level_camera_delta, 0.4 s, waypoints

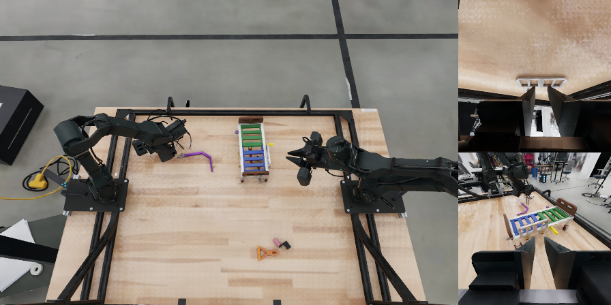R 211 888 427, -82 46 35, 39 -1 92, 14. L -292 991 561, -27 79 55, -89 1 -45, 20. Camera 1017, 0 90 44, 100 0 0

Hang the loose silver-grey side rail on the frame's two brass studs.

R499497501500501500499 L499512503499502499499
